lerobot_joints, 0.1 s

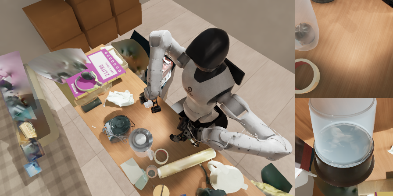R joints -117 82 122 -110 36 -19 65, 330 -182 93, -7 -30 -95, 97 -24 0, 120. L joints 116 0 -141 -131 -14 -18 -39, 364 150 276, 44 -76 -47, -87 -50 -1, 120. Camera 686 359 1230, -27 -42 -86, -84 54 0
{"right_j1.pos": -116.6, "right_j2.pos": 81.6, "right_j3.pos": 122.2, "right_j4.pos": -110.0, "right_j5.pos": 35.9, "right_j6.pos": -18.6, "right_j7.pos": 64.7, "right_grip.pos": 100, "left_j1.pos": 115.9, "left_j2.pos": -0.4, "left_j3.pos": -140.5, "left_j4.pos": -131.1, "left_j5.pos": -14.0, "left_j6.pos": -18.3, "left_j7.pos": -39.2, "left_grip.pos": 100}

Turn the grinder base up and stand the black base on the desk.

{"right_j1.pos": -116.2, "right_j2.pos": 78.2, "right_j3.pos": 118.4, "right_j4.pos": -114.5, "right_j5.pos": 31.3, "right_j6.pos": -17.9, "right_j7.pos": 61.5, "right_grip.pos": 100, "left_j1.pos": 116.0, "left_j2.pos": -0.4, "left_j3.pos": -140.5, "left_j4.pos": -131.1, "left_j5.pos": -14.0, "left_j6.pos": -18.2, "left_j7.pos": -39.2, "left_grip.pos": 100}
